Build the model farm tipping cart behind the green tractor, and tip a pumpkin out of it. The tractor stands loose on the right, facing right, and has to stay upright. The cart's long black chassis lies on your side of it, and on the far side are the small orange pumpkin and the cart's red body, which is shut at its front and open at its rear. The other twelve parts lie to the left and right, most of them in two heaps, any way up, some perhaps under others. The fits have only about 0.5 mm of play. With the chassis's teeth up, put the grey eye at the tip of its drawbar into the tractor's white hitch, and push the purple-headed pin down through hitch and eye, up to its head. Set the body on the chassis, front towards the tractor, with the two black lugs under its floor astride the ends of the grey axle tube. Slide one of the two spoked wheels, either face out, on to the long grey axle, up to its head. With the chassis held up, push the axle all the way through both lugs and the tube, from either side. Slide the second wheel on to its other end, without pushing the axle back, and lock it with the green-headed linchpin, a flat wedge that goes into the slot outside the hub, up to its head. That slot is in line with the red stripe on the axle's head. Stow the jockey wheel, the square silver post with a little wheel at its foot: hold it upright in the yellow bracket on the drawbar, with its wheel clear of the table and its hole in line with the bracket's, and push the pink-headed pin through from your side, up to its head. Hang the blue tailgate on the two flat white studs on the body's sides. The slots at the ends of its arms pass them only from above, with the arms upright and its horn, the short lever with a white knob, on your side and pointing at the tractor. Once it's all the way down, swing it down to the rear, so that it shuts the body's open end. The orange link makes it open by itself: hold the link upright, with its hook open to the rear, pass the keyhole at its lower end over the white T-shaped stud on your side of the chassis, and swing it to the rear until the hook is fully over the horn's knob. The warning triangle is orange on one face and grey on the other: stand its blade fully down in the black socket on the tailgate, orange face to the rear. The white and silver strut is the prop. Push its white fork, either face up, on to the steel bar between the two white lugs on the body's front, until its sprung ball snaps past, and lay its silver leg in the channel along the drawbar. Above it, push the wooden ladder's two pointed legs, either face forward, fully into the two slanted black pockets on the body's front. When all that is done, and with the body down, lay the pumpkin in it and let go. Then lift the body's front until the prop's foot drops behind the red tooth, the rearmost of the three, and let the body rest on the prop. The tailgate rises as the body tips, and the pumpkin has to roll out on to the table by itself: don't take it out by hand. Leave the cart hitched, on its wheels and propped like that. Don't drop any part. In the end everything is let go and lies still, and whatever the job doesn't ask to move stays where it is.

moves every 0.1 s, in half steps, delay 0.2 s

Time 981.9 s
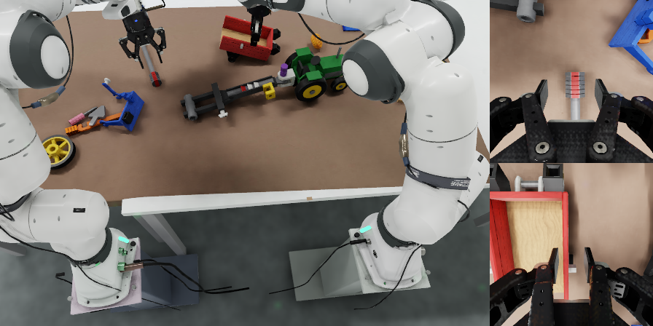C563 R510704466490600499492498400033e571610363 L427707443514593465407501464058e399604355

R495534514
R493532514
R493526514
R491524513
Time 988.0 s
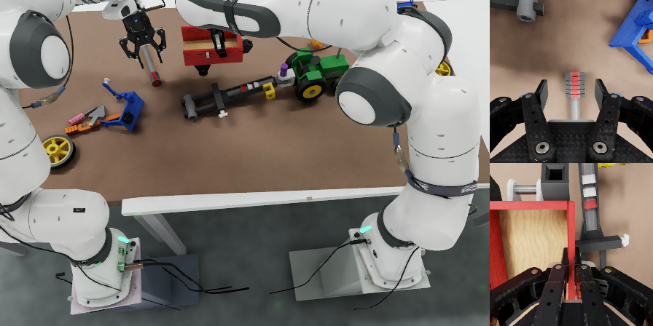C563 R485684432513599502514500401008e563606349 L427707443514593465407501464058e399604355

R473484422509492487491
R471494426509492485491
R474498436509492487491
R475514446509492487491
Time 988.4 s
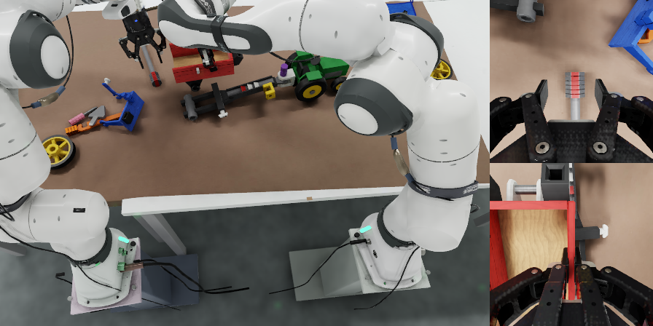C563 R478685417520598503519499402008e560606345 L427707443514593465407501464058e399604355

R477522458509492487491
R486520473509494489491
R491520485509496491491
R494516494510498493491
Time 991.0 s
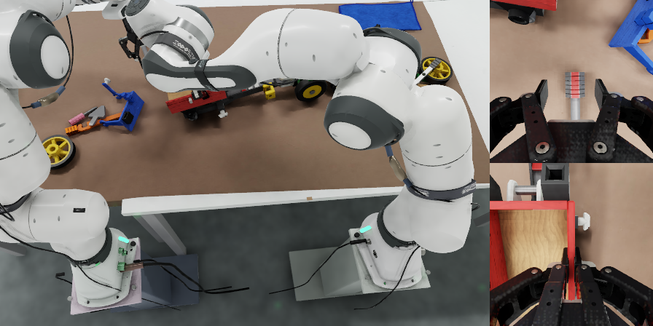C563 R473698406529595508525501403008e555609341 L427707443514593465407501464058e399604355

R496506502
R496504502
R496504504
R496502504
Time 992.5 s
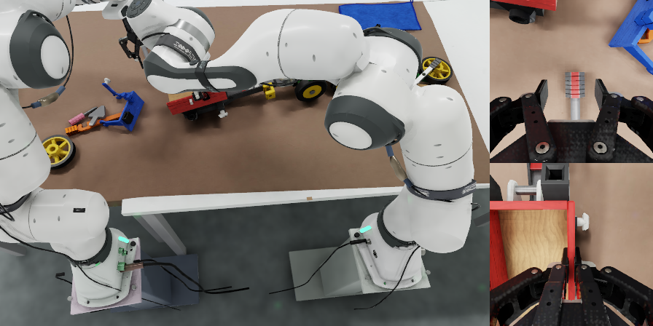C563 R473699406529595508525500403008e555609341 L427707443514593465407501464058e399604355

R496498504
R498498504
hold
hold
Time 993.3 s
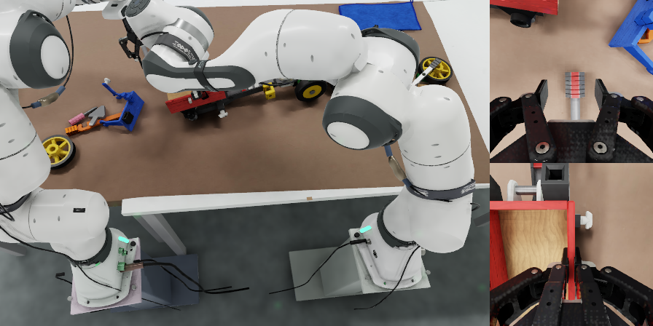C563 R472699407528596508525501403008e554610342 L427707443514593465407501464058e399604355

R502498496
R502498496
hold
hold
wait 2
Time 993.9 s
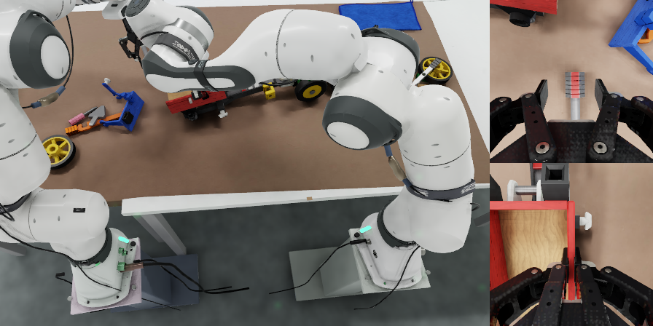C563 R473699407529595508525501403008e554610342 L427707443514593465407501464058e399604355

hold
R502500496
R502500496498500498491
R502500494
R502500494
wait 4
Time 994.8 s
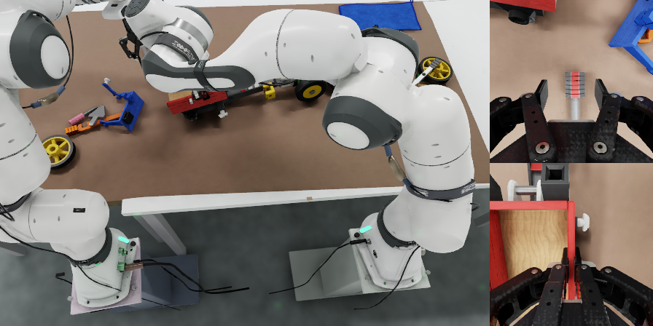C563 R473699406530595507525500403008e554610342 L427707443514593465407501464058e399604355

hold
R500502500
R500506500
R500508502
R500512502502498502491
R500516502
R502520502
R502524502
R502528502
R504530502
R506532502
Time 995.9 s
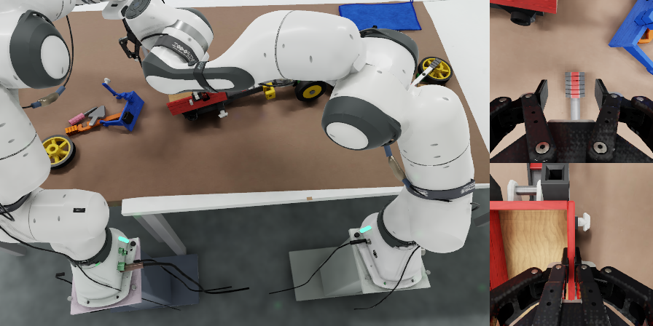C563 R473700406530595508525500403008e554610342 L427707443514593465407501464058e399604355

R506532502
R506524502
R504522502
R504520502
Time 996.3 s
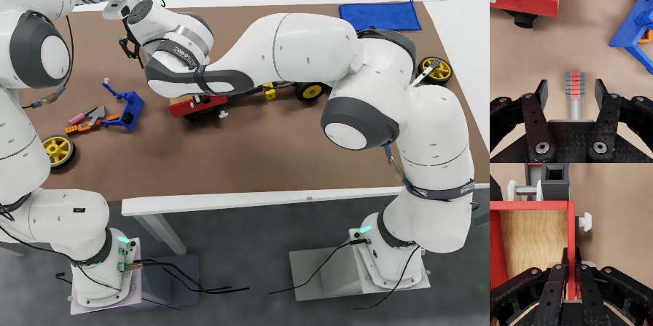C563 R473704406530595507526500403008e553611342 L427707443514593465407501464058e399604355

R504520502
R504520502
R502516502
R502514504
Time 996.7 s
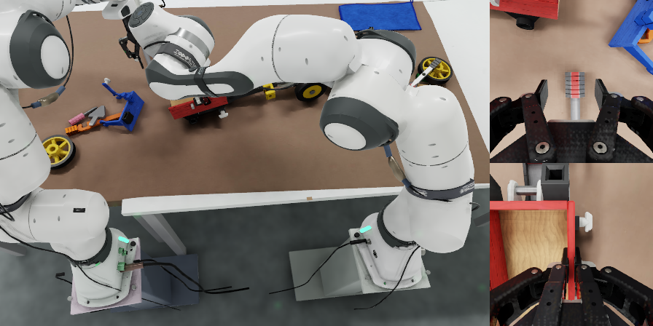C563 R473705406530595508526500403008e553611342 L427707443514593465407501464058e399604355

R502510504
R502510504
R502510504
R502510504
R504508502
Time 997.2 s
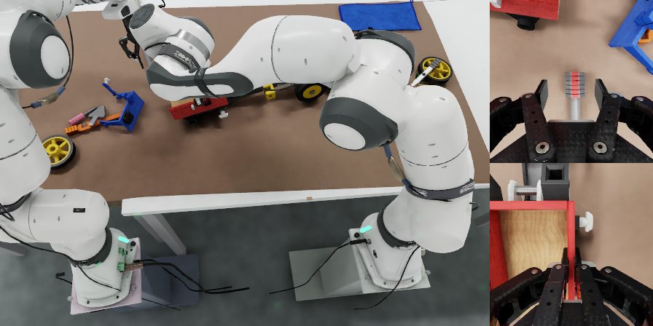C563 R473706406530595508526500403008e553611342 L427707443514593465407501464058e399604355

R504506502
R504506502
R504506500
R504504500
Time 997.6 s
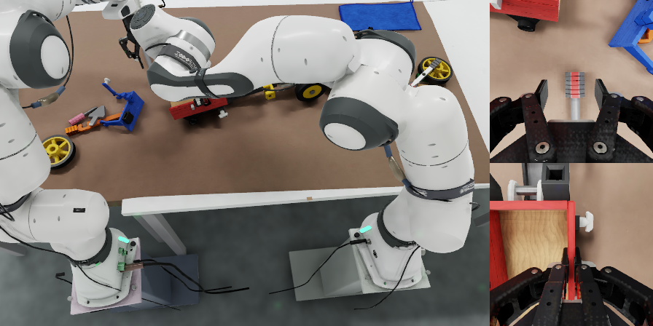C563 R473706407529595508526500403008e553611342 L427707443514593465407501464058e399604355

R504504500
R504504500
R504504500
R504504500
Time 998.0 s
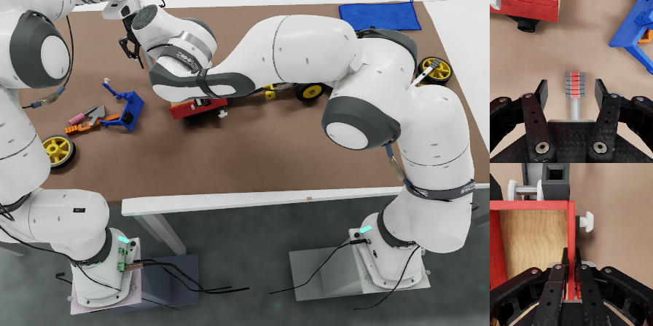C563 R473707407528596508526501403008e554610342 L427707443514593465407501464058e399604355

R504504500
R504504500
R504504500
R504504500
R504502500
R502502498
R502500498
R500500498
R500498498
R500498498500500500519
R500498498500500500519
R500498498500500500519
R498494498500500502510
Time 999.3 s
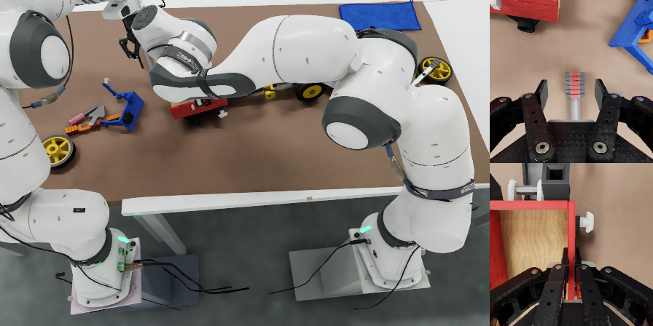C563 R473707407528595509526501404018e554610342 L427707443514593465407501464058e399604355

R494488498
R494486498
R496488498
R496490498
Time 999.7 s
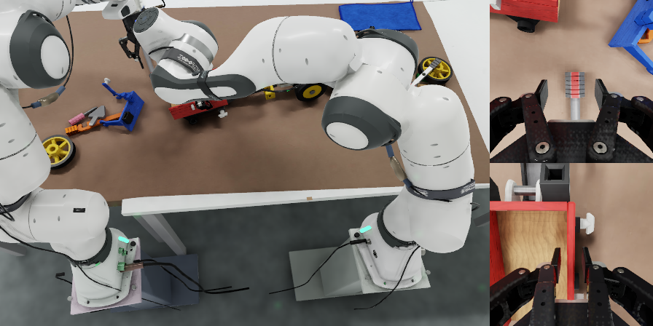C563 R474708407528595509526501404028e554610342 L427707443514593465407501464058e399604355

R498494496
R498498496
R498500496
R500496496
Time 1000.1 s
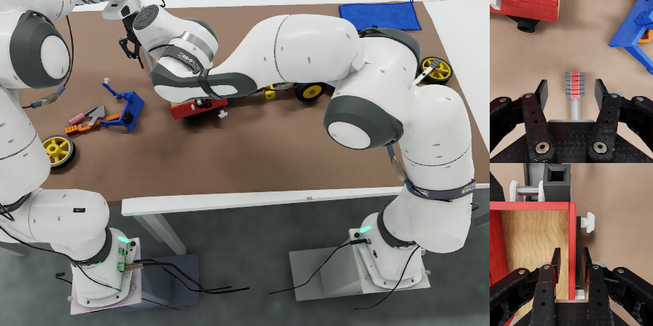C563 R473706407527596509526502404028e555609342 L427707443514593465407501464058e399604355

R500490496
R500474496
R500456496
R504436498
R508422499
R530418506498500498513
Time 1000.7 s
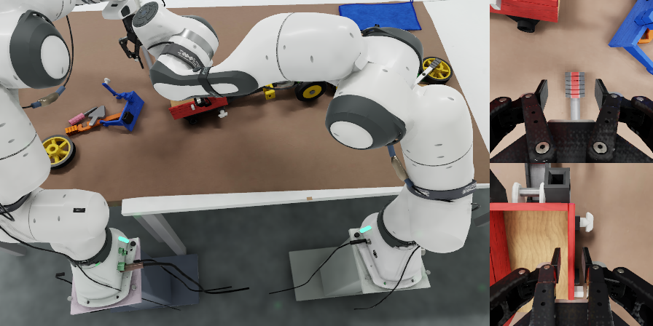C563 R473702407527596509526502403028e556608341 L427707443514593465407501464058e399604355

R553418511498498500513
R577432519498496500512
R595446524498494500500
R609458523498492500500
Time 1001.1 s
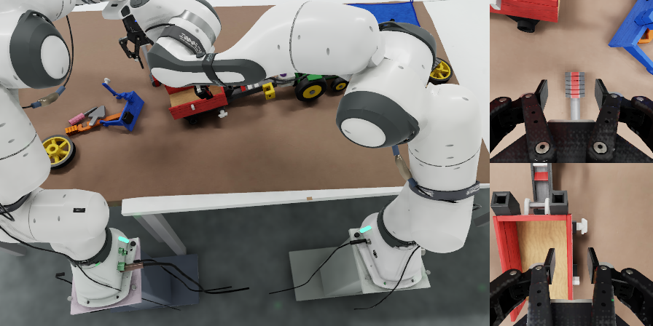C563 R477690407526596509525503403041e561604340 L427707443514593465407501464058e399604355

R585476514498492500500
R583482511498492502500
R583486513498492502500
R593488520500492504500
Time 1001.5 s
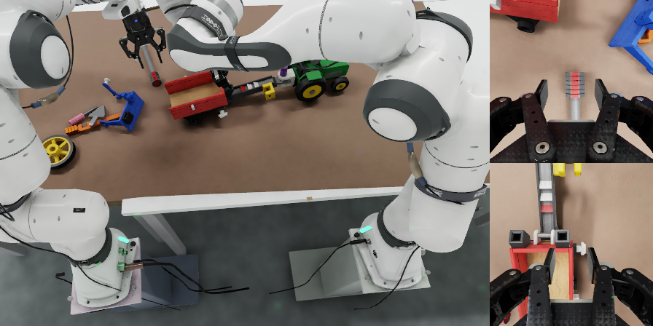C563 R489684410526596508525502403041e570597338 L427707443514593465407501464058e399604355

R575492519500492504500
R581492519500492504500
R587494518500490504500
R595496520500490504500
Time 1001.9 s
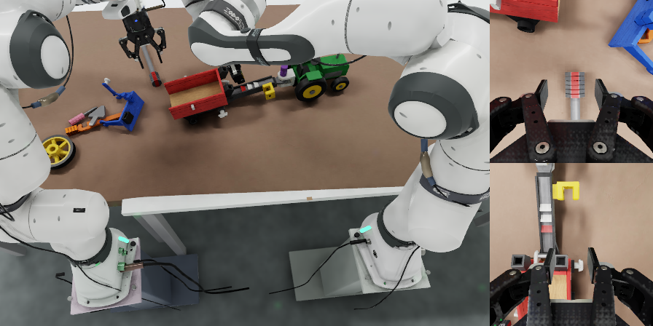C563 R499682412526596508526501403041e577593336 L427707443514593465407501464058e399604355

R575498517500492504500
R581498517500492504500
R585498518500492504500
R595500522500492504500
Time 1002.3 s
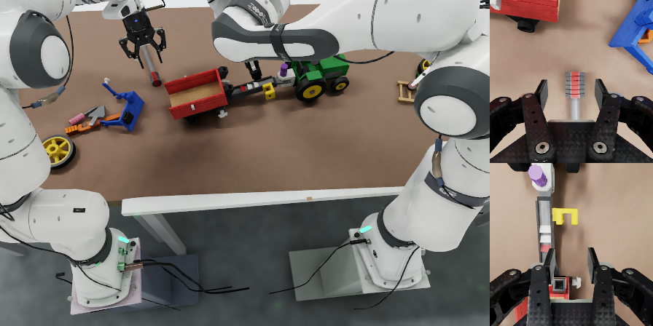C563 R510682414524597508527501404041e585590334 L427707443514593465407501464058e399604355

R575500517500492504500
R579498517500492506500
R583498517502492506500
R595498522502490506500
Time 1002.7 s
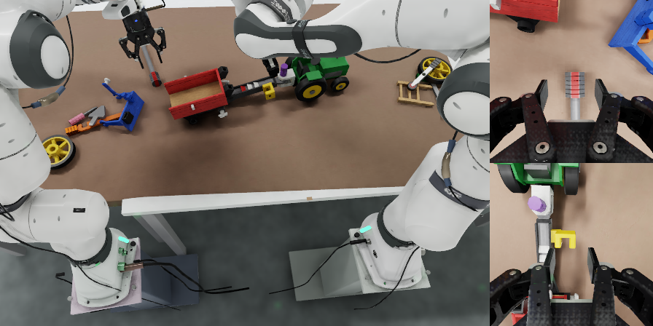C563 R523682416523597508528501404041e593588332 L427707443514593465407501464058e399604355

R577498519502492504500
R579498517500492504500
R583496517502492504500
R593498522502492504500
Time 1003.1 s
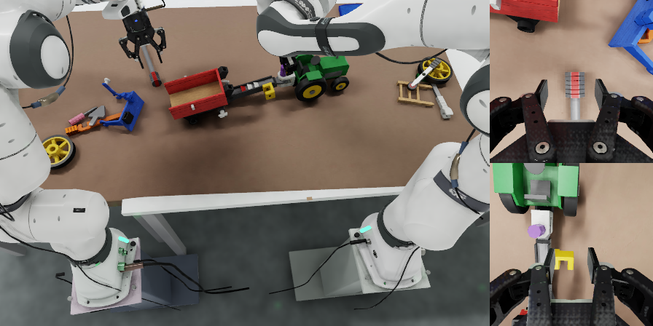C563 R533682419522597508529501404041e599586330 L427707443514593465407501464058e399604355

R573498519502492506500
R579496519502492506500
R583496519502492506500
R595496522502492504500
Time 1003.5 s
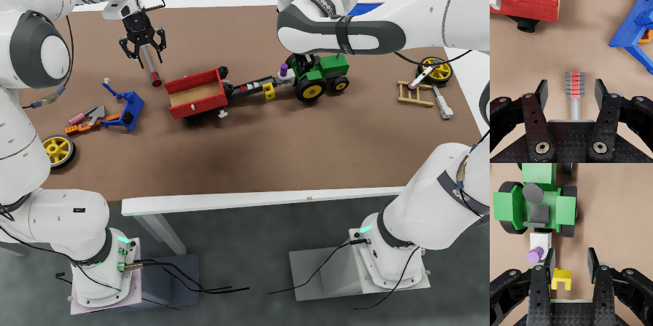C563 R545682421521597508531502405041e606586327 L427707443514593465407501464058e399604355

R575496517502492504500
R577494517502492506500
R581494517502492506500
R593494522502492506500
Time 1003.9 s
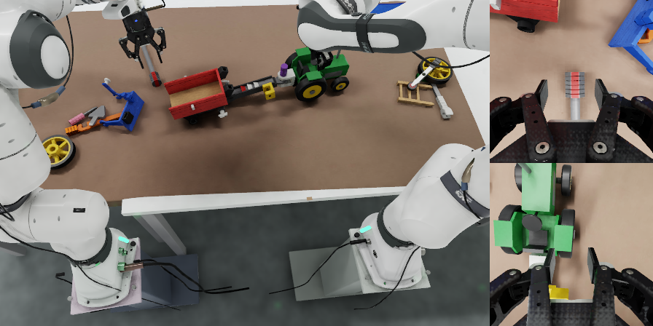C563 R555682423520598508532502405041e611585324 L427707443514593465407501464058e399604355

R575494519502492504500
R579494519502492504500
R581494519502492504500
R593496522502492504500
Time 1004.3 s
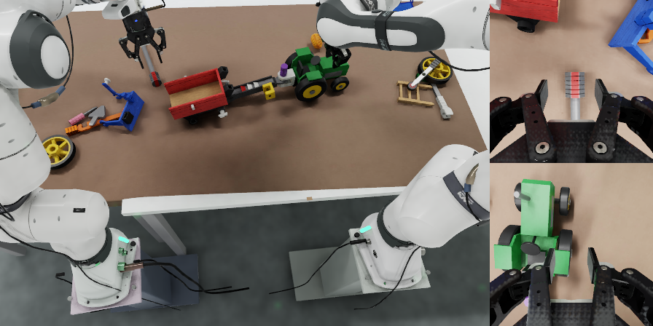C563 R566682426518598508533502406041e615585322 L427707443514593465407501464058e399604355

R575496519504494504500
R579494517504494506500
R581492517504492506500
R593492520504492506500
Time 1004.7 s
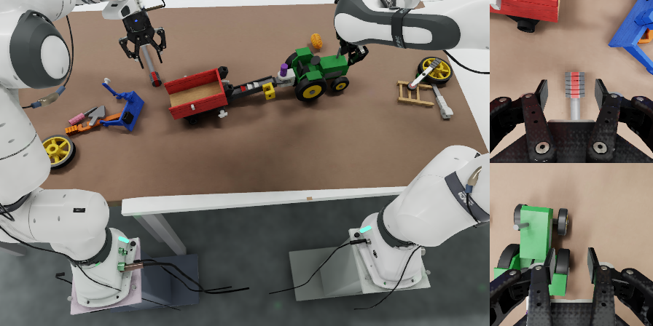C563 R577682428517598508534502406041e619586319 L427707443514593465407501464058e399604355

R575492517504492504500
R579494517502492504500
R583494517502492504500
R595494522504492504500
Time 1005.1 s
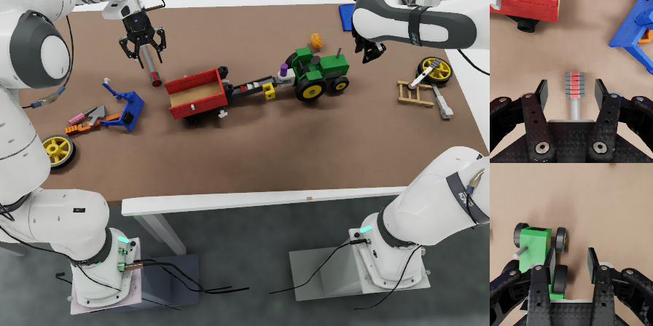C563 R588682430515598508535502406041e622586317 L427707443514593465407501464058e399604355

R577494519504494504500
R579492517504494504500
R583492517504492504500
R595492520504492504500
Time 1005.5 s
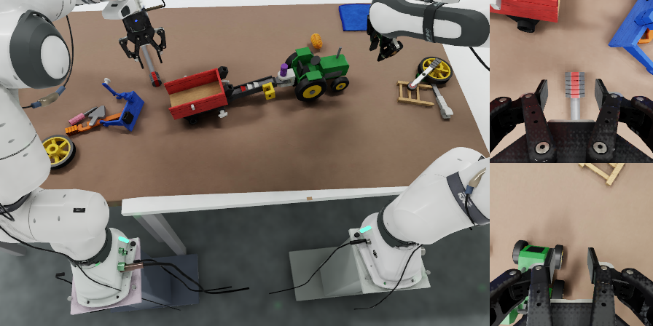C563 R600683433514599508536503407041e623587316 L427707443514593465407501464058e399604355

R577492517504494502500
R581492519504494502500
R583494521504492502500
R597494526504492502500
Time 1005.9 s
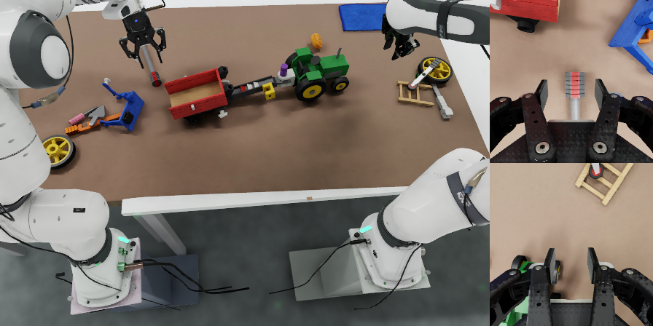C563 R611683434512599508537503407041e625587315 L427707443514593465407501464058e399604355

R581494523504494502500
R585498526502494502500
R586504530502494502500
R596510532502494502500
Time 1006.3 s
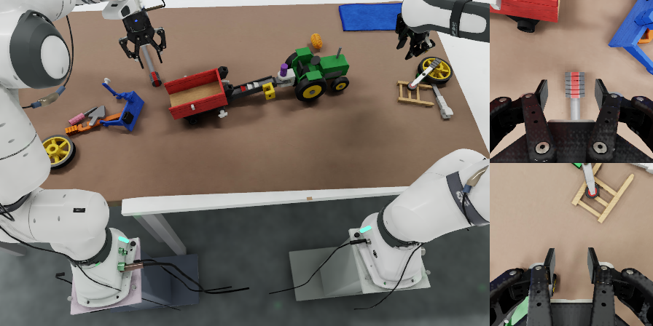C563 R621684436510599509539504408041e626587315 L427707443514593465407501464058e399604355

R578508531
R580520533
R580528537
R580532537500496500500
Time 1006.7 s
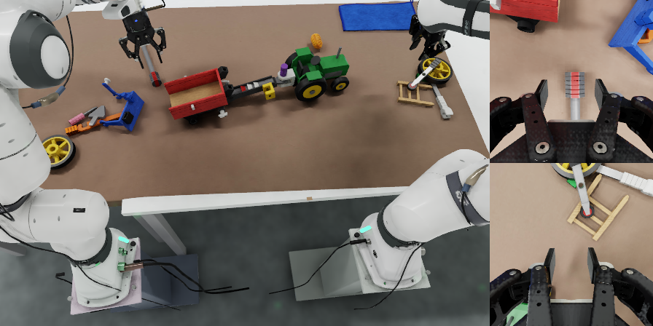C563 R633687437508599510541506409041e627587316 L427707443514593465407501464058e399604355

R582536537
R578532535
R566526534
R558520532
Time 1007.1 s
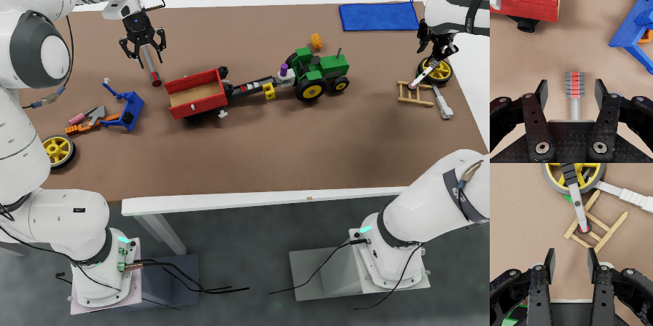C563 R640692439506599510542507409041e626587319 L427707443514593465407501464058e399604355

R550514531500498498500
R546510529
R540504529
R536502526
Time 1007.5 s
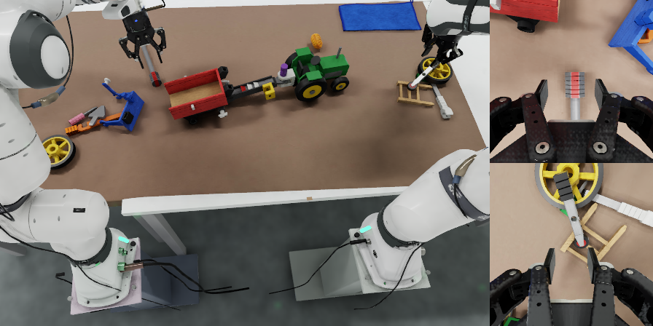C563 R646697440506599510542507409041e623587324 L427707443514593465407501464058e399604355

R534502526
R534502526
R534504526
R536502526
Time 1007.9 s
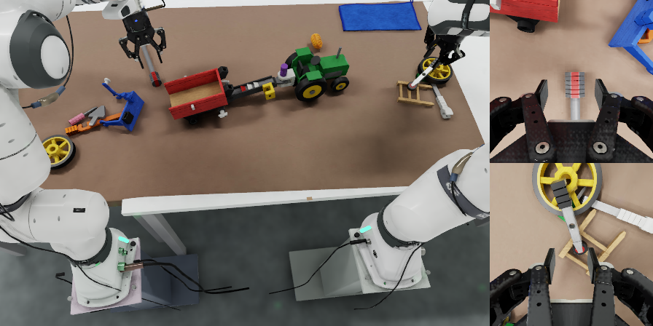C563 R648698440505599510542507409041e622587327 L427707443514593465407501464058e399604355

R530500526
R526496526
R522492526
R520492525
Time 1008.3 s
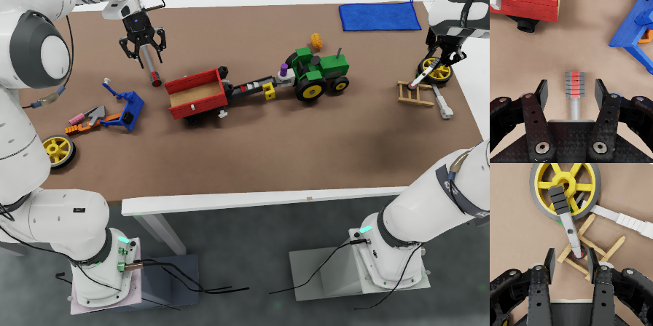C563 R650700441505599510542507409041e621587328 L427707443514593465407501464058e399604355

R521490523
R519492521
R513496515
R505500508
